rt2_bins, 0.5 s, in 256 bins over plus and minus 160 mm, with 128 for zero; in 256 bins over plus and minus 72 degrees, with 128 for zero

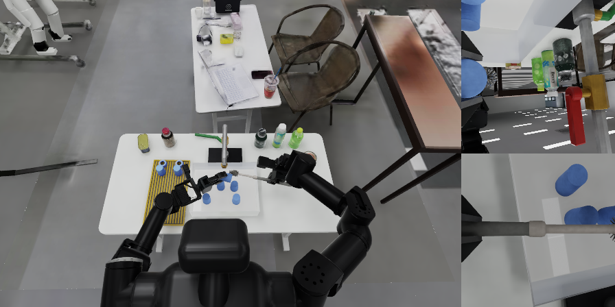R 487 -244 121, 4 26 -96, 99 -15 0, 15. L 492 -12 154, 49 -86 -13, -3 -17 99, 39. Camera -7 -29 1252, 49 -1 -87, -1 -100 1

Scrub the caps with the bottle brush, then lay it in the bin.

0 136 179 136 128 128 128 255 128 128 128 128 128 128 202
